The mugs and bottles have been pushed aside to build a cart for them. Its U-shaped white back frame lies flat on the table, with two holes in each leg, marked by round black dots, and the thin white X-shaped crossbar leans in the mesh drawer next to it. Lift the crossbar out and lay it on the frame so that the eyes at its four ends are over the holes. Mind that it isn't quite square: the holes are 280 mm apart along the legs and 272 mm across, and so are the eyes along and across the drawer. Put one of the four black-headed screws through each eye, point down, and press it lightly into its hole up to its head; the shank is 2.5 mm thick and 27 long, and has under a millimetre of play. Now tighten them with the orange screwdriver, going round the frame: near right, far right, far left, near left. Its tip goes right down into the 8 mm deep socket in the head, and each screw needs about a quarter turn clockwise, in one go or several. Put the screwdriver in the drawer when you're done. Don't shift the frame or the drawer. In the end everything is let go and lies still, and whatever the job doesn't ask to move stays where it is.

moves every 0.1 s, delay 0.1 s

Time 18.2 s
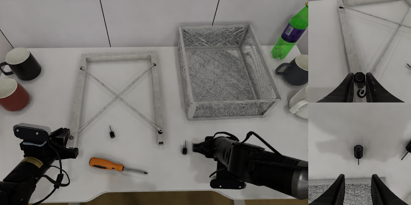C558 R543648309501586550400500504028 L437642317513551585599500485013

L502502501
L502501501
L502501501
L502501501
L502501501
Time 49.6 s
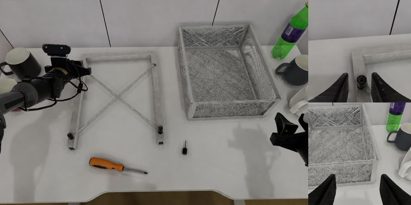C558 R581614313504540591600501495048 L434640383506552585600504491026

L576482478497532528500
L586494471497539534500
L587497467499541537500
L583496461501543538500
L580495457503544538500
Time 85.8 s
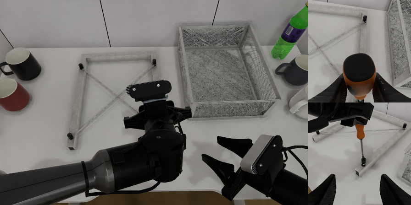C558 R531614293433541562569504572048 L501616323495562578599490514028

hold
hold
L501502501501500500490
L502503501
L502504500
L503505499500500501490
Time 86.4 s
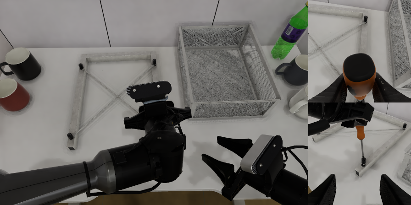C558 R531614293433541562569504572048 L501616323495562579599490514028

L504506498
L504508498
L503507498
L503507497
L502507497
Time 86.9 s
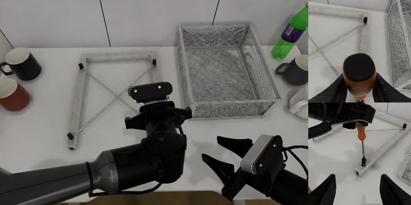C558 R531614293433541562569504572048 L502616324494561579599490514028

L503506497
L502506497
L502506497
L502506497
L502505497
L501504498
L501503498
L501502498
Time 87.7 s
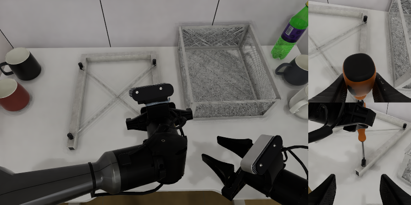C558 R531614293433541562569504572048 L502617323494561579599491514028

L501502499
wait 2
L498494500
L495486501499500497490
L493479501500500495490
L492471502501500494490
L493475505502500495490
L495481506502500497490
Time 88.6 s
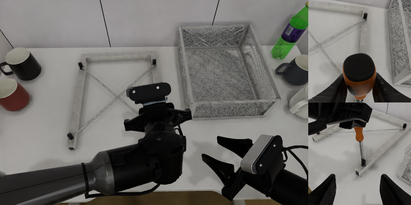C558 R531614293433541562569504572048 L501616322496564577598489514028

L498487506503499498490
L500490506503500499490
L499489506503499499490
L499489506503500499490
L499488506503500499490
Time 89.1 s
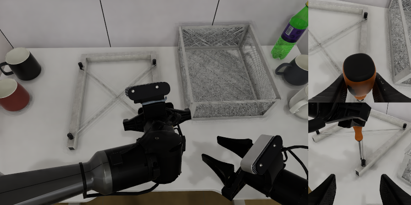C558 R531614293433541562569504572048 L501616322496564577598490514028

L499487506503500499490
L499487506503500498490
L499487506503499498490
L499487506503499498490
L498489506503499499490
L497492504
L497494502
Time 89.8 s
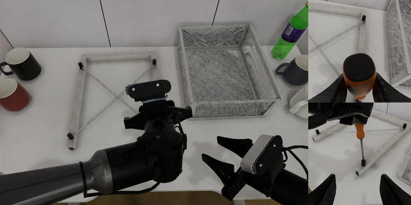C558 R531614293433541562569504572048 L502614323497563578598488514028

L498496501
L498498501
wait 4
L501503499
L501506499
L502509498500500501490
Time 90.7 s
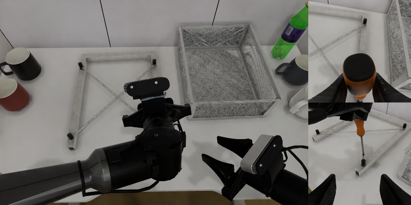C558 R531614293433541562569504572048 L501613323496562579598488514028

L502509498
L502511497
L503513497499501503490
L503514497499501503490
L504513497
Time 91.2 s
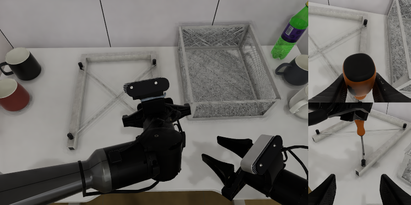C558 R531614293433541562569504572048 L501614324495561579598489515028

L504512497
L503511497
L503510496
L503509496
L504509496
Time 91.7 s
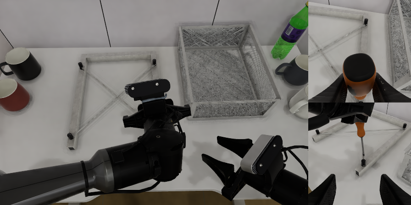C558 R531614293433541562569504572048 L501615324495561579598490515028

L503508497
L502505498
L502502499
L502500500
hold
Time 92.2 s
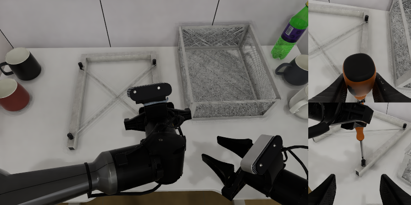C558 R531614293433541562569504572048 L502617323494562578599491514028

hold
hold
L502499499
L502498499500500499490
L502499499
L502500500
L502500500
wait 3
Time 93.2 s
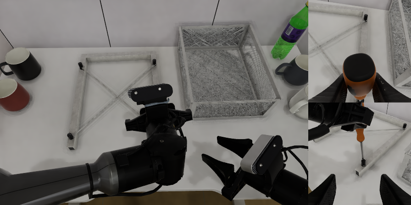C558 R531614293433541562569504572048 L502617322495562578598490514028

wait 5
L501500500
L501501501
L501503501500500501490
L501504500
L501505500
L501506499500500501490
L501505499
L500504499
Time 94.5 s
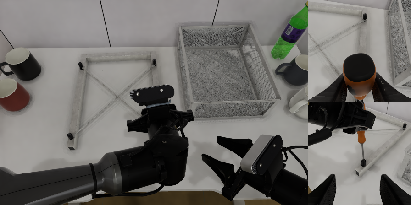C558 R531614293433541562569504572048 L503618323494562579599491514028

L500504499
L500504499
L500504499
L500504499
L500504499
L500504499
L499504499
L499504499
L499503499
L499503499
L499503499
L499503499
hold
L500498500
L500497500
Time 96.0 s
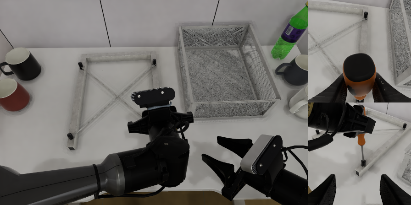C558 R531614293433541562569504572048 L503620322494562578599492514028

L500497500
L500497500
L500497500
L500497500
L500498500
L500498500
L500498500
L500498500
L500501500500500500490
L501504500500500501490
L501503500
L502503501501501501490
L509502499502512505490
L516502498504522509490
L516502497504533508490
L513503496503539505490
L508503496502541502490
L506503496501541500490
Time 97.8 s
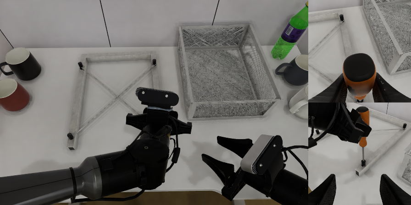C558 R531614293433541562569504572048 L506620322521560577596500473028

L504503497501536500490
L501503498500532500490
L502504500499523502490
L503504501498517505490
L503504502497512505490
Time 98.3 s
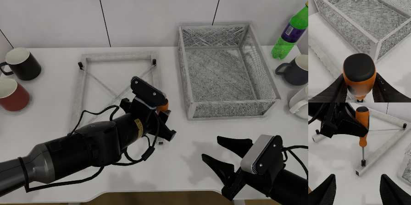C558 R531614293433541562569504572048 L507620322550561561576502436028

L503504503496510504490
L502504504496509502490
L501504505496508500490
L500504505497508498490
L499503504497508497490
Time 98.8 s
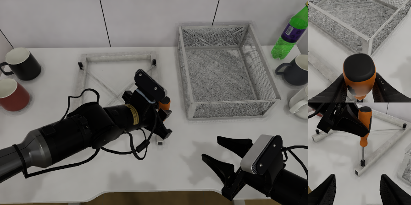C558 R531614293433541562569504572048 L507620322557564551566501425028

L498503503499508497490
L497503501500508497490
L497504496502510497490
L497505492503512498490
L499505491502521498490
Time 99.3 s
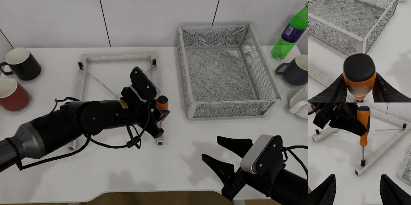C558 R531614293433541562569504572048 L507620322567561543554501416028

L500504490500528499490
L500503491498535500490
L499504492497539500490
L498504495497540501490
L497504497498539501490
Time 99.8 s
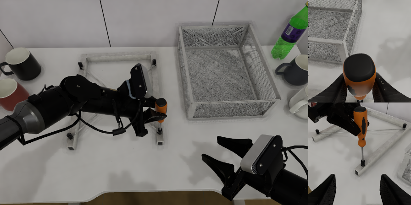C558 R531614293433541562569504572048 L506620321580560510511502401028

L498504494503534502490
L499505490509529503490
L499504493508518502490
L499504497503508501490
L500494498502503501490
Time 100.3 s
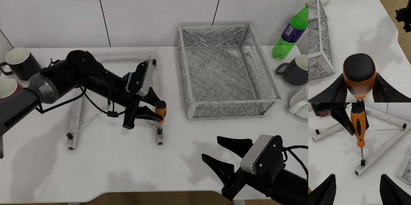C558 R531614293433541562569504572048 L506620318578561488478508403028

L501485497503501500490
L500475494505500500490
L499467493507500499490
L498472517497489498490
L498482542486479498490
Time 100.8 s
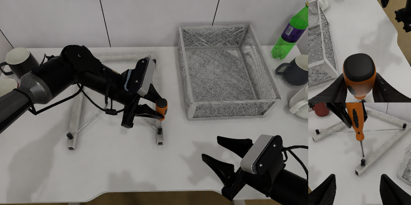C558 R531614293433541562569504572048 L507611318579561492479515403028

L497490559484466497490
L496496566486458497490
L496497568492453498490
L496496569496451498490
L497497564498454498490
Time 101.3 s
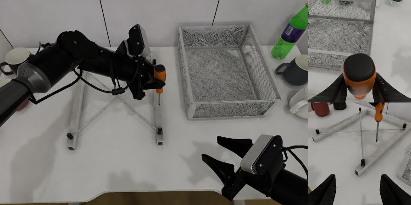C558 R531614293433541562569504572048 L505608342575560527533500406028

L497497560499457498490
L496498553500462498490
L497498548500466498490
L497498545501469498490
L496497544501470498490
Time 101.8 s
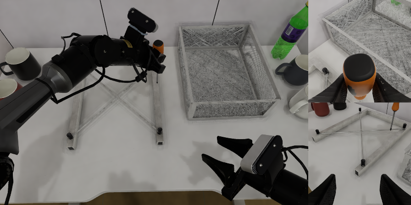C558 R531614293433541562569504572048 L504608362551561560576500435028

L496498547501467498490
L495499551501464498490
L492502550501462498490
L490504548502462498490
L486505537505465494490
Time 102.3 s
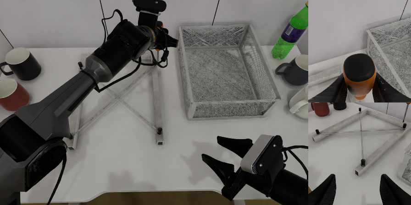C558 R531614293433541562569504572048 L504608382519559579598498478028

L483506527509469492490
L486507516508479494490
L491506510505489497490
L494506506502495500490
L496509505
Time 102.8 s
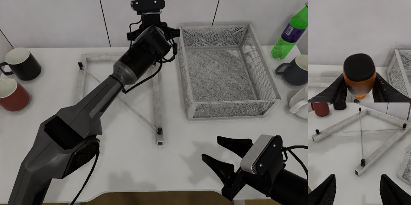C558 R531614293433541562569504572048 L500611388501552585600493503028

L497509505
L497506504
L497503504
L497501504
L497501504
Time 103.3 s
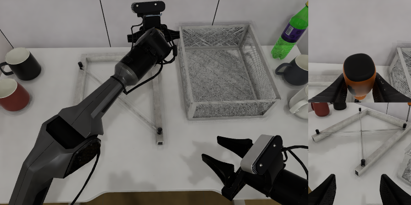C558 R531614293433541562569504572048 L500613389500553585600494504028

L497501504
L497500503
L497498503
L498498502
L498499501
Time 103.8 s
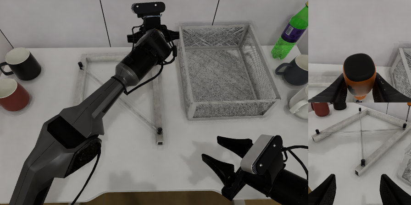C558 R531614293433541562569504572048 L499614389499552585600495505028

L499499501
hold
hold
hold
L499502500498500500490
L499503500
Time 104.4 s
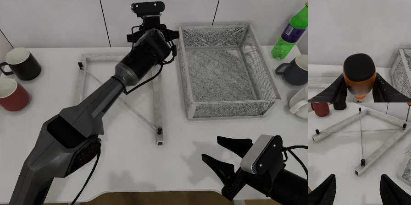C558 R531614293433541562569504572048 L499614390499552586600494505028

L499505500498500501490
L499507499
L500507499
L500507499
L500507499
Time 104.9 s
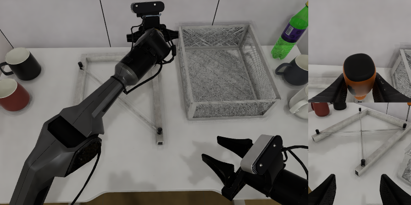C558 R531614293433541562569504572048 L499614390499552585600495505028

L500507499
L500506499
L500505499
L500505499
L500505499
L500504499
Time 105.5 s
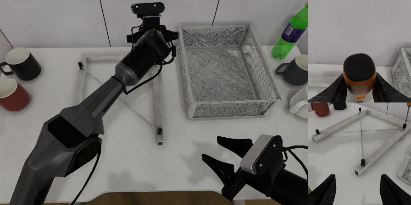C558 R531614293433541562569504572048 L499615390498553585600495505028

L500502500
hold
hold
hold
hold
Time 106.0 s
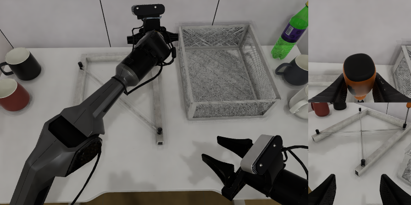C558 R531614293433541562569504572048 L499616390498553585600496505028

hold
L501499498499500500490
L501499497
L501501497
L502503498
L502504498499500501490
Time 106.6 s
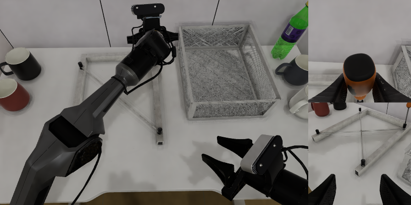C558 R531614293433541562569504572048 L499616390498554584600495505028

L502506498
L502507498498500501490
L503508499
L503506498
L502504498
L502503498
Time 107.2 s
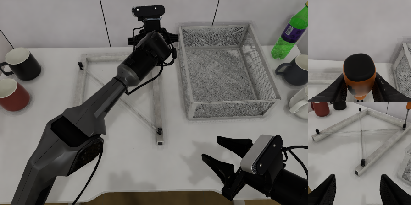C558 R531614293433541562569504572048 L499618390498555584600495506028

L502503498
L502502498
L502503498
L502503498
L501502498
L501502498
L501502499
L501502499
L501502499
L501502499
L501501499
hold
L501502499
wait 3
L500504501
L499507503
L499509502499500501490
L500510502
L500510501498500501490
L500510501
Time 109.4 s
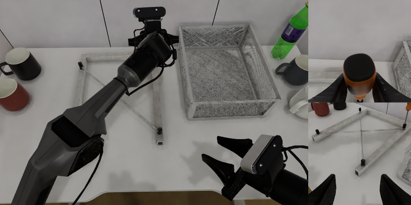C558 R531614293433541562569504572048 L500619390498555583600496505028

L500510501
L499509501
L499509501
L499509501
L499507502
L499505502
L498501502500499500490
L498498501
L499499501500500499490
L500500500500501499490
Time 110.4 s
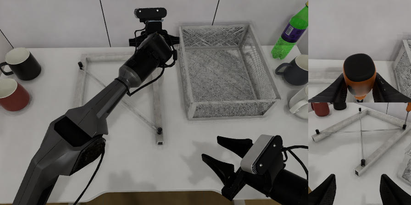C558 R531614293433541562569504572048 L500619390498555583600497504028

L505499503498511501490
L508498505496521503490
L508497505497530503490
L506496503499534501490
L502497501500533499490
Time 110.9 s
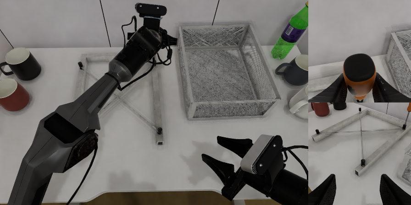C558 R531614293433541562569504572048 L502619391518559578597502476028

L500498499500530499490
L500500497500528499490
L501501496500528499490
L500500495500531499490
L500499495501533499490
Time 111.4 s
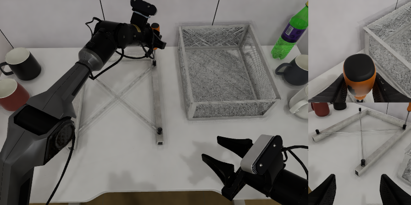C558 R531614293433541562569504572048 L502619391550559563578502437028

L497498495504530498490
L494499494506526498490
L495499497504515498490
L495499500501506499490
L496490500501500499490
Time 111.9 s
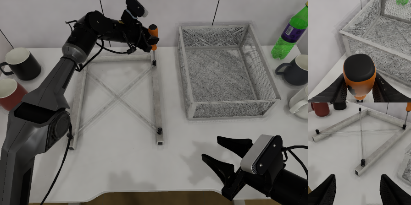C558 R531614293433541562569504572048 L501619389569555547554504416028

L496480499503499498490
L495471498504499497490
L494461496505499496490
L496461499502490497490
L498464503499482497490
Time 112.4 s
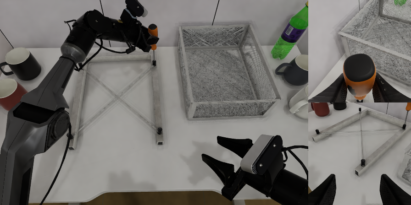C558 R531614293433541562569504572048 L501617389569555547555504416028

L500470507497473498490
L499474511498468498490
L495473513501465498490
L493469513504464497490
L491466511508464495490
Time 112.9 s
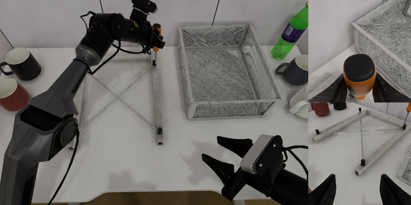C558 R531614293433541562569504572048 L503619389543565562583499444028

L491465509510465494490
L490468506511465493490
L489470503512465493490
L488474501512468492490
L487477499512471491490
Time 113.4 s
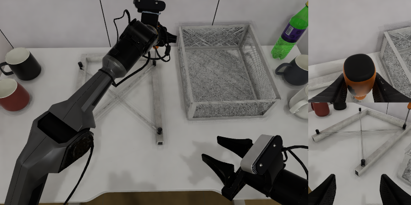C558 R531614293433541562569504572048 L502616388510560580599499488028

L489481502510481493490
L492486504507490496490
L493490507504496499490
L493491507504498499490
L494485507505499499490
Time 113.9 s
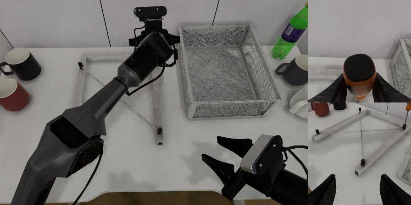C558 R531614293433541562569504572048 L500619388498557582600496505028

L494480506505500498490
L494477506506500498490
L494477506506500498490
L494477506506500498490
L495476507506500498490
L495478506506500498490
L496481505505500498490
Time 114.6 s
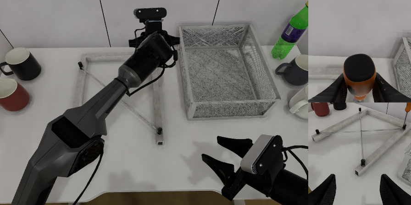C558 R531614293433541562569504572048 L500617389498556583600496505028

L498488503503500499490
L499494502
hold
hold
L501503499
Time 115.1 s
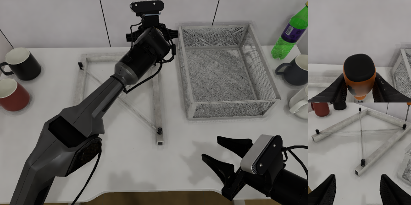C558 R531614293433541562569504572048 L499613390498553585600495505028

L501503499
L501503499
L501503499
L501503499
L501503499
L501502499
L501502499
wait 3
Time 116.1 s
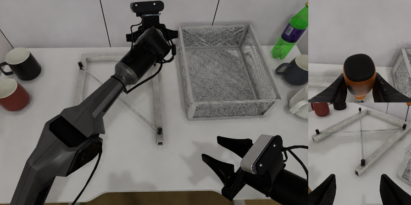C558 R531614293433541562569504572048 L499614390498553585600495506028

L501503499
L502505500
L502507500
L502506501499501500490
L502506501
L502505501
L501503501
